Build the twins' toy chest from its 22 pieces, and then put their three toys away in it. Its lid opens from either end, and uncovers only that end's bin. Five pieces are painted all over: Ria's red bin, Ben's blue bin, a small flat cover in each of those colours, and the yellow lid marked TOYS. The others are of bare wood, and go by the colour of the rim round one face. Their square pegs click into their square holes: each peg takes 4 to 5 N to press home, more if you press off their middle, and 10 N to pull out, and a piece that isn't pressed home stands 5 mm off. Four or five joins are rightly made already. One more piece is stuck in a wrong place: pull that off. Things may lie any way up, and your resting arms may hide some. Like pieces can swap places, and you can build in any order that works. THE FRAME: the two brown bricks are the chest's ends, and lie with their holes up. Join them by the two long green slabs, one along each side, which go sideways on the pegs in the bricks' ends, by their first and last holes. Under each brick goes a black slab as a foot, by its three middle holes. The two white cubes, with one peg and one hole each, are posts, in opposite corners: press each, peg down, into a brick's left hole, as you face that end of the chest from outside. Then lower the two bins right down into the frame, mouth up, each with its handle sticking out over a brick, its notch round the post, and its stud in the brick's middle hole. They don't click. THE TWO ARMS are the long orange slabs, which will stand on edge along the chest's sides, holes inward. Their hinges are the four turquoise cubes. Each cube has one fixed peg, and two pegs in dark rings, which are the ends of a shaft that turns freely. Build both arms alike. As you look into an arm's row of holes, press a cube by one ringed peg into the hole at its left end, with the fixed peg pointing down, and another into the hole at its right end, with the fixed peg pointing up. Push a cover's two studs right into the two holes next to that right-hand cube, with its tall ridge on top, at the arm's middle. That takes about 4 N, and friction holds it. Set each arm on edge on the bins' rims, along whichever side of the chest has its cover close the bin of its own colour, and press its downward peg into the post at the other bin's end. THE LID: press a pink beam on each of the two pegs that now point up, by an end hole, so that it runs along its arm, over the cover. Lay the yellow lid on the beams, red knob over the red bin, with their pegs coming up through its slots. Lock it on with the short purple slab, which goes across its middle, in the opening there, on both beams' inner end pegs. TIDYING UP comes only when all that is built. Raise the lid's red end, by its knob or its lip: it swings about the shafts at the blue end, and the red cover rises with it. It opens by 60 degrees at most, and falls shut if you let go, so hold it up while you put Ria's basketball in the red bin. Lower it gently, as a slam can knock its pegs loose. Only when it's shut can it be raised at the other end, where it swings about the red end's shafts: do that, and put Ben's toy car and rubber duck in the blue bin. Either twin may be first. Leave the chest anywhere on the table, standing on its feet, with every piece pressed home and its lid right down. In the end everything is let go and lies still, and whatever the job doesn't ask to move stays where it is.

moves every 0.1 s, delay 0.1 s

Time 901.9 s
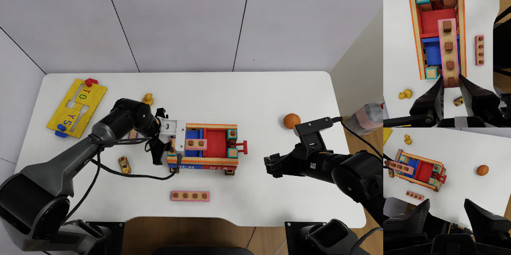C567 R552658295473588538595517527082 L478679314525597503498503400031

L502499492499503500490
L502498494
L502498495
L502498495
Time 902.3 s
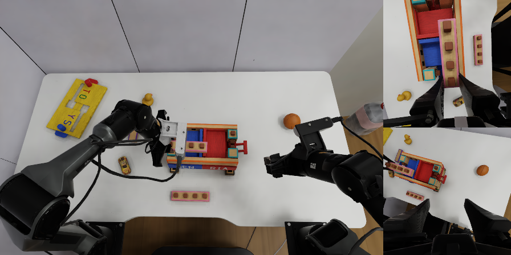C567 R552658295473588538595517527082 L478679313525597502496503400031

L502497495
L502497495
L502498495
L502497495
L502497495
L502498495
L502498496
L502497495
L502497495
L502498495
L502498496
L502498496
L502497495
L501498495
L502498496
L502497496
L502497495
L502498495
L502498496
L502497496
L500500495499500500490
L499503495499499501490
L499504496
L500504496
L500503497
L501505498
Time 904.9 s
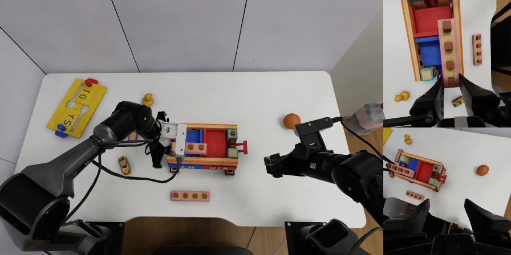C567 R552658295473588538595517527082 L478681312525597501496502400031

L501506497
L501504498
L501502497
L501501497
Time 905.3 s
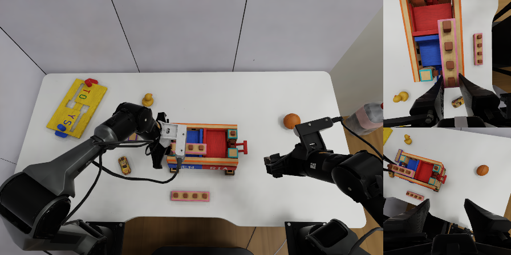C567 R552658295473588538595517527082 L477682312524597501497502400031

L501501497
L501501497
L501500498
L501500498
L501500498
L502500497
L502500498
L501500498
L501500498
L501500498
L501500498
L501500498
L501500498
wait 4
L500499500
L500498501500500499490
hold
L500500501
hold
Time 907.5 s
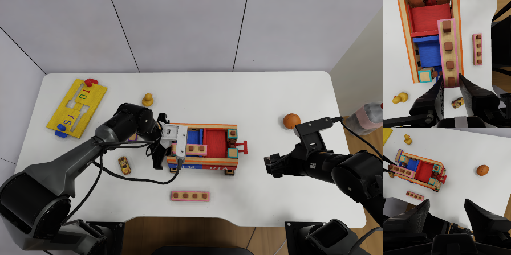C567 R552658295473588538595517527082 L478682311524597500496501400031

hold
hold
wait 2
L499500502
L499501502
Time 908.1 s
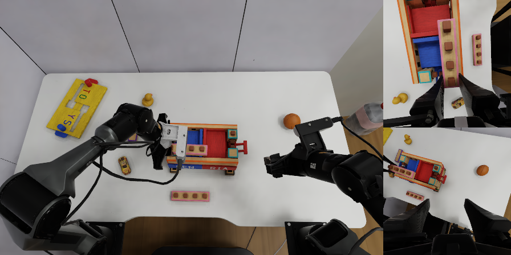C567 R552658295473588538595517527082 L478682311525597500495501400031

hold
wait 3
L499502500
L500502500
L500502500
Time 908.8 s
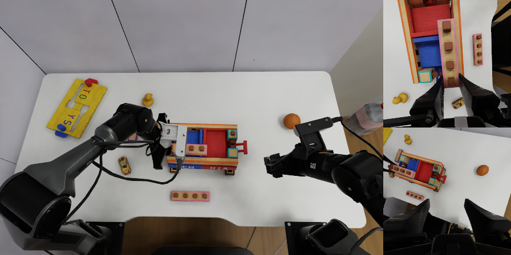C567 R552658295473588538595517527082 L478682312525597500496502400031

L500502500
L500503500
L500503500
L499504500
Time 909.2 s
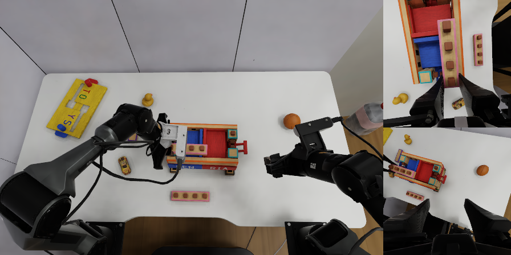C567 R552658295473588538595517527082 L478683312526597501496502400031

L499505500
L499505500
L498505500
L498503500
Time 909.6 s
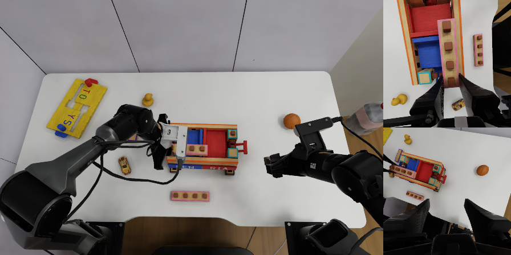C567 R552658295473588538595517527082 L478684312526597500496501400031

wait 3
L497506498499500502490
L495512495498501503490
L493517493496501504490
L491521491495502505490
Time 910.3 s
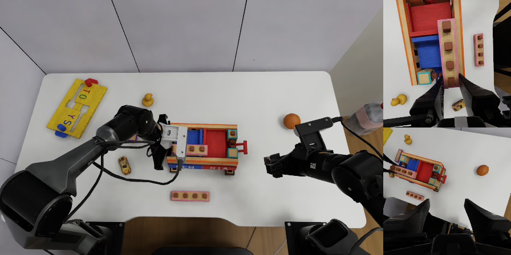C567 R552658295473588538595517527082 L478684312526597501496502400031

L489523488493502506490
L488524487493502507490
L488525486492502507490
L488525486492502507490
L489524486492502507490
L489523487493502507490
L492515491495502504490
L496508496498501502490
L498502499500501501490
L500497501501501500490
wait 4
L499499500501501501526
L499500500501501501526
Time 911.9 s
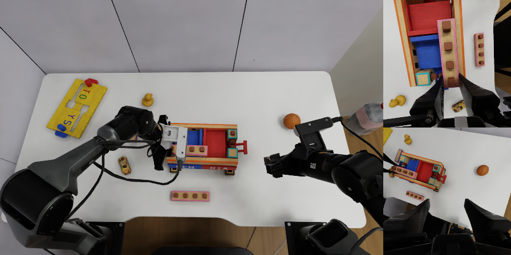C567 R552658295473588538595517527082 L478685312526597500496501400033

L499500500501500500521
hold
hold
L500500498
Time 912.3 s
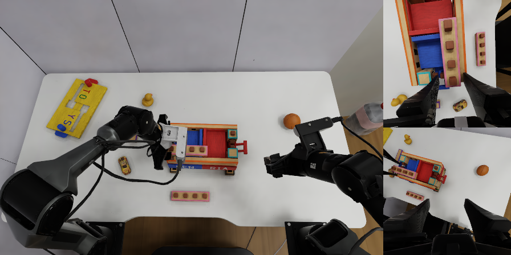C567 R552658295473588538595517527082 L478685312525597501495503400055

L500500497
L500500498
L500500498
L500500498
L500500498
L500500498
L500500498
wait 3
L496484499
L492468499
L491463498497492496500
L492465500496485493500
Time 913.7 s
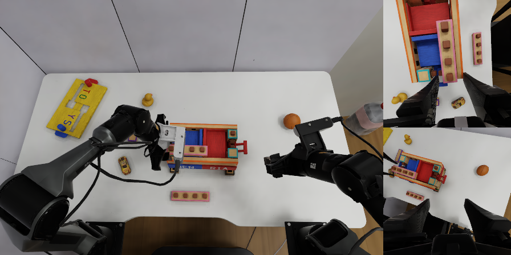C567 R552658295473588538595517527082 L476681311526597500496502400055

L494473500495479490500
L497478499495477489500
L498482498494477489500
L498485498494477489500
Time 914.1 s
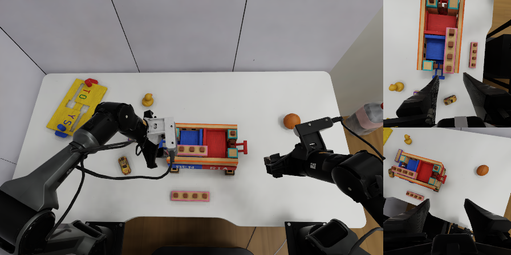C567 R552658295473588538595517527082 L474673310534594502516496401055

L498485500494477488500
L498485501494477488500
L498485503495477488500
L498484504495476488500
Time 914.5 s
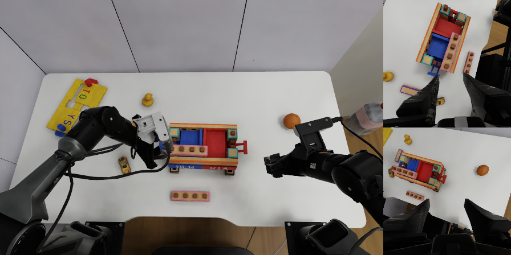C567 R552658295473588538595517527082 L472670309544590504538486409055

L497484506496476488500
L497484507496476488500
L495485508496476489500
L495485509496476489500
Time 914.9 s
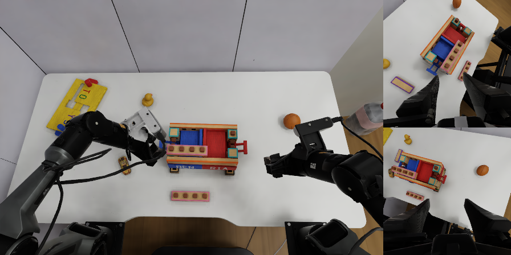C567 R552658295473588538595517527082 L470666309552585511558475422055

L493485509496476489500
L493485510497476488500
L491486510497476488500
L490486511497476489500
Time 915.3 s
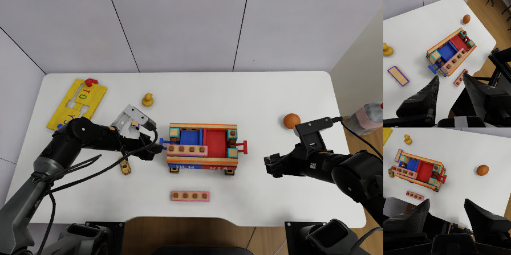C567 R552658295473588538595517527082 L468663311557580520572464440055

L489486511497475489500
L488487512497475489500
L486488512497475489500
L485488512498476489500
